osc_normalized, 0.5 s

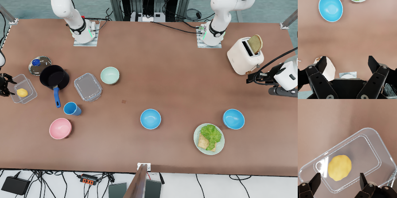R 499 -892 94, -4 -1 -100, -99 -10 4, 76. L 565 525 399, -17 -6 -98, -5 -100 7, 89. Camera 868 35 1036, -32 -1 -95, -2 100 0

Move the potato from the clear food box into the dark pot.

[0.001, 0.000, -0.140, 0.003, -0.001, 0.007, -0.70, 0.000, 0.000, 0.000, 0.000, 0.000, 0.000, -1.00]
